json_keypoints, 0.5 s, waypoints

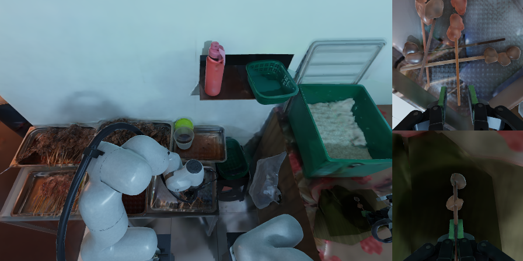R 121 -797 238, 43 13 -89, 27 -96 -1, 5. L 292 -5 88, -1 0 -100, 69 -73 0, 34. Camera -89 -6 1277, 56 -1 -83, -2 -100 0
{"right": {"points": [69.5, -813.0, 344.9, 118.0, -785.1, 238.0, 124.9, -809.6, 237.8]}, "left": {"points": [292.7, -5.2, 207.9, 310.4, -24.8, 87.8, 273.4, 14.3, 88.0]}}

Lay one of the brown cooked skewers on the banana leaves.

{"right": {"points": [68.5, -817.4, 347.3, 115.0, -794.7, 238.5, 120.3, -814.0, 238.6]}, "left": {"points": [293.6, -6.1, 208.9, 312.2, -25.8, 88.9, 275.1, 13.4, 88.9]}}
